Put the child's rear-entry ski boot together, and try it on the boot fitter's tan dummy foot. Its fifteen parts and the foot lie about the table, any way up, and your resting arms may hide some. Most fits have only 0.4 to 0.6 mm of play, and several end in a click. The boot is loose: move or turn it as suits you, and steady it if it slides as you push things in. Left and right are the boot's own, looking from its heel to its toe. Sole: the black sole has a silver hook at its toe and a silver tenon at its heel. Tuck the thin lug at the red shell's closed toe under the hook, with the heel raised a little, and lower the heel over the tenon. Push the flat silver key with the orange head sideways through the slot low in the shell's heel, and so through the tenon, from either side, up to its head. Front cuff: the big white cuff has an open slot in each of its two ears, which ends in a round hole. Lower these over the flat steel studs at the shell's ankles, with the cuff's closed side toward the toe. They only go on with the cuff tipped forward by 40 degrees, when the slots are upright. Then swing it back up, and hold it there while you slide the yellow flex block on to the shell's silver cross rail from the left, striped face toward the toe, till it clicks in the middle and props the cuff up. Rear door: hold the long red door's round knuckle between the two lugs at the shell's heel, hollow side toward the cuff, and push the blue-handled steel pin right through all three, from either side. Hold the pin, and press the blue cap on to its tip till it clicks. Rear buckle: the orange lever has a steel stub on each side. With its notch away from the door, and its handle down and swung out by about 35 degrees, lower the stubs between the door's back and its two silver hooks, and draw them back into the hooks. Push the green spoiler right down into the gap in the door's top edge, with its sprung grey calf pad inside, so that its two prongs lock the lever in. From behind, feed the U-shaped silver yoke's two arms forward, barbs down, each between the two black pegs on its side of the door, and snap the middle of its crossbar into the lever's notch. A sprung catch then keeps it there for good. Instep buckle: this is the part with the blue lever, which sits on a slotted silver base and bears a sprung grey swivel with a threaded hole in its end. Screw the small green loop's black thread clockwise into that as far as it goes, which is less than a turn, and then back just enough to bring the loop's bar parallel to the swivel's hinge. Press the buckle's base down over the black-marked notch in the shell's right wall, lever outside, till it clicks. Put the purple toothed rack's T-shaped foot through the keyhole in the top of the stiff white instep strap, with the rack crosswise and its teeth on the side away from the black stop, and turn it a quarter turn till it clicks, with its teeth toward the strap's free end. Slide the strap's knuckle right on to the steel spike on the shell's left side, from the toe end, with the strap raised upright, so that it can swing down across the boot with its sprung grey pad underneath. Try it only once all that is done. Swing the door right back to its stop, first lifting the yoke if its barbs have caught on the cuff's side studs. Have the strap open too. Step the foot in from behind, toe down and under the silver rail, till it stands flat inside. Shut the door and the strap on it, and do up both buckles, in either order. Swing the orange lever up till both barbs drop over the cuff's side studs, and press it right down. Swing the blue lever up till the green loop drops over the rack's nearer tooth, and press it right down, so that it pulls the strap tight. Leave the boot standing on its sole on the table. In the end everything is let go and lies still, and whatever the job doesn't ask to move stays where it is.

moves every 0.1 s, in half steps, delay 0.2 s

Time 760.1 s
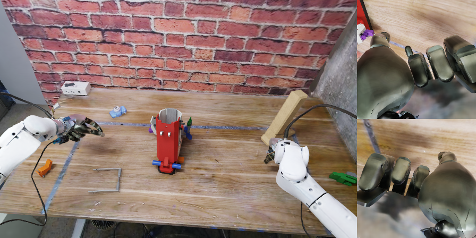C547 R599708384497600503440500420033e606638269 L419684401567574498453545576039e376628278

R570502473498506478500 L435514467510494523500
R572500475498504476500 L431526467510490523500
R572498477496502478500 L431534463508490522500
R575498478494500478500 L429538467505486520500e494516452
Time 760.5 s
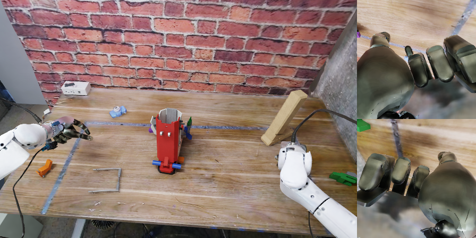C547 R613707379514599502438511422033e608636267 L406686395553584508444528578039e371625268

R579496480494500476500 L428536473505482518500e503528460
R579494482494498476500 L432536477505480512500
R551496490497500486500 L457522485503488508500
R554492492495498486500 L451518486503486510500
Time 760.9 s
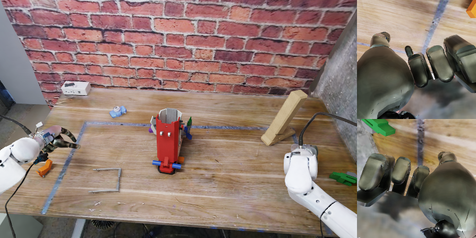C547 R625707376527596499441516421033e610634265 L395692391544589515434520573039e370626262

R562492495491494485500 L437514487503482512500
R580488492491494481500 L424522481503478514500
R556488496495496486500 L453514487503486510500e507518483
R554492494491496489500 L455512485503488510500e505518484
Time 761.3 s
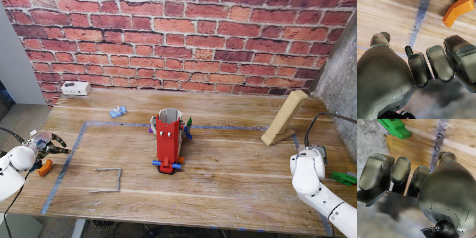C547 R636706375536593496445517418033e612631265 L384696388536591521425514565039e371629258

R564494493487492489500 L443510482503484510500
R576490492487494487500 L430512479503480514500
R558490494491498491500 L451510484501486510500
R544498495491498493500 L463512489501490508500
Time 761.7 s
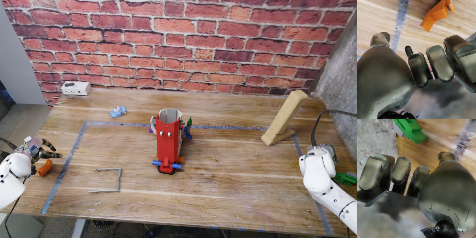C547 R647706373543590490450514414033e614628265 L373699384526593525418508557039e372632255

R540504493492496495500 L463510493501492508500
R539504491494496496500 L463514491501490508500
R535502491496498496500 L469512490501492508500
R530500494496500496500 L475510492500494506500
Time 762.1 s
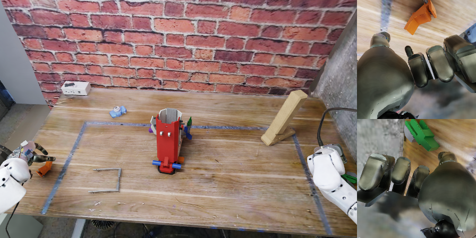C547 R652707373546588487453512412033e615626265 L368701383522594527415505553039e372633254

R524500496 L478506496502494506500
R520500499496498498500 L478506496500494506500
R518502497 L481508493500496504500
R520500497496500498500 L480502497500496506500
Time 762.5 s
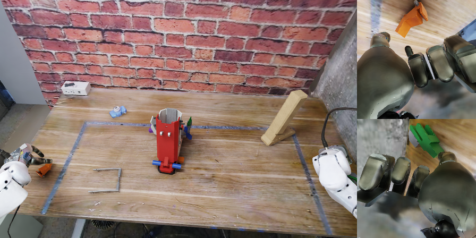C547 R656708372547587485454510412033e615625265 L365703381519594528413503550039e373634254

R520500497 L480502497502496506500
R514498497 L486500499
R504498500 L490498501
L492496501
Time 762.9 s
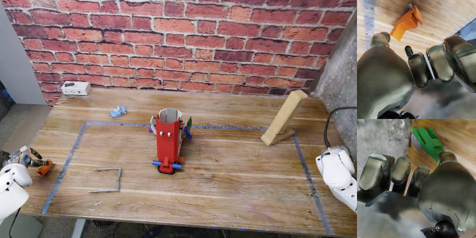C547 R659708371547586483454508412033e615625265 L363704381516594528412501548039e373635253

L492496501
L492496501
L492496501
L492496501
L494496500
L494498500
L496498500
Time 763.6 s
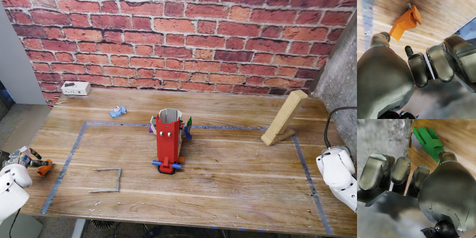C547 R659708371547586483454508411033e615625265 L363704381516594529412500548039e373635253

hold
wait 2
R508514495500498498500 L498514504498508500500
R513526491 L500526506498514500500
R513532487 L498530502498512500500
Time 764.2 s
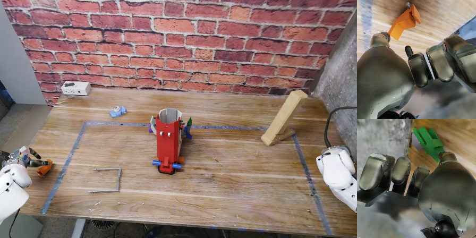C547 R660708371548586484455509411033e615625265 L363704382516594529413500550039e373635253

R507532487 L500528498498506500500
R503528492 L502524500
R503524492 L504518504
R504522494 L507514508500502500500
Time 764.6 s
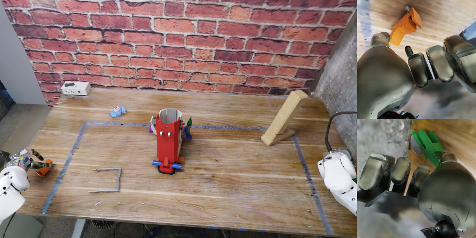C547 R663712370549586484455509411033e614627265 L362710382517595527416500554039e373635253

R504522494 L505514508
R502520494 L505514508500502500500
R500518494498498502487 L504510506500502498487
R500516496498498502487 L504506504502502498487
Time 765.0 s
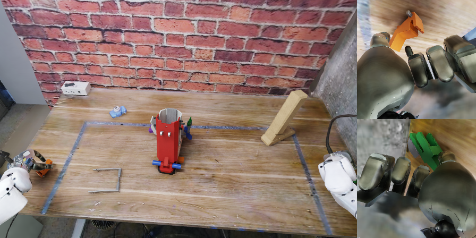C547 R664714369549586484455509411033e614627265 L363713383517595526416500555039e374636254

R502512496500500500473 L502502502500500500466
R500508496500502500480 L502502500500500500474
R496508496500500500490 L502502500500500500484
R496508496498500502490 L504502502500500500484
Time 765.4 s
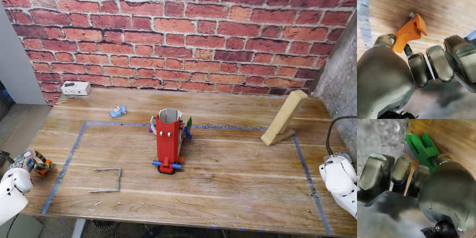C547 R664716369549586485456509411013e614628265 L363713383518595527417500555019e374636255

R496508496498500502490 L504502502500500500484
R496506496 L504502500
R496506496
R496508496
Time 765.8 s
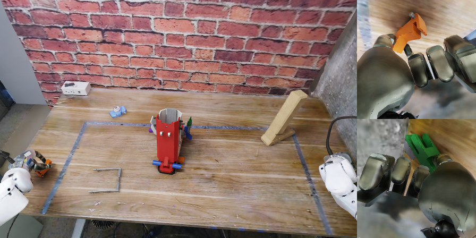C547 R664716369549586485456509411013e614627265 L363713383517595527417500555019e374636255

R496508496
R496506496
R496506496
R496506496
R496508496
R496508496
R498506496
R498506496
R498506496
R498506496
R484476505502502506490 L515466515504510506490
R471444514503504510490 L528434530507518512490
R462430527507506512490 L539430545511526517490
R461428539511506513491 L542446551513528519490
R468448532509504511491 L537472533509520513490
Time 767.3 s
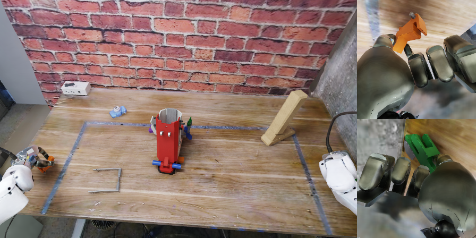C547 R658710370542589483453506412013e615625265 L368705388514595529423492563019e373634255

R464454531509504511491 L538474531509520513490
R456454531509508515491 L547466537511524515490
R460456531509506513491 L543470533511522513490
R456454533509504513491 L544470531511522513490
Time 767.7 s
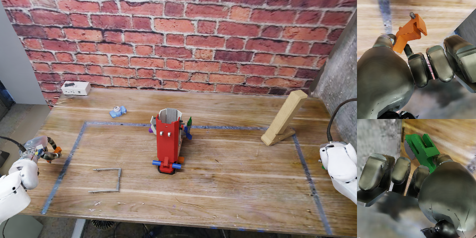C547 R650703374532594485449504414013e616623266 L377701393510594532435482574019e372631258

R446456532509504517491 L552468530511526515490
R452458532509504515491e494508506 L546470527509522513490
R454456529509502513491e494508506 L550470524509522513490e503504508
R446458524507502518491 L558468524509526515490e505506508
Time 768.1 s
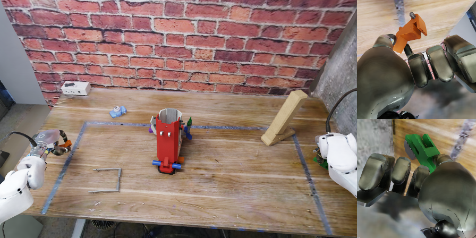C547 R641695379521597489446502416013e616622267 L387697398508593537449472582019e372630260

R451466520505502516491 L553472518509522509490
R455460521507502514491 L553472516509522509490
R447454522507502518491 L561470516509524513490
R451458520507500514491 L555472514509522513490
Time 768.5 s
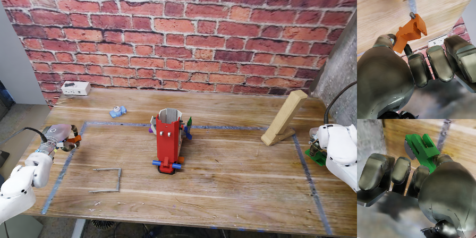C547 R631690382510599491444498417013e615622268 L398693401506591540466464587019e372631261

R453456519507500514491 L555470512509522513490
R445456516505500518491 L561470510509526513490
R453458515505500514491 L557470508509524511490e502506506
R451456516507500514491 L555470506509522511490e504506504
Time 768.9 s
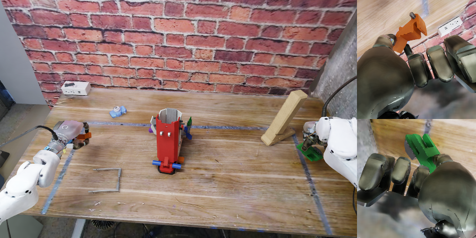C547 R619683384498600493445493417013e615622269 L412688402505589545487456589019e372630263

R443458512505500516491 L560470502509524511490
R451462512505498514491 L552474500507522512490
R449462512505498514491 L552472498509524513490
R442458508505498516491 L558468498509526515490e501500508
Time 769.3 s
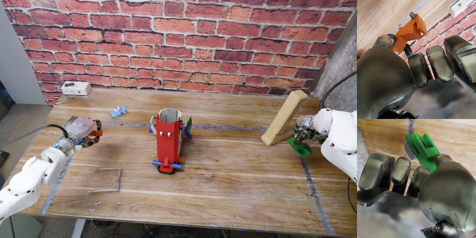C547 R609677385488599495447489416013e615621270 L423685402505588548504452588019e372630265

R448462508505498514491 L554472496507522512490e504504506
R448464508505498514491 L552468494509522509490
R440464504503496516491 L556466492511526513490
R446466506505496514491 L550470492509522511490
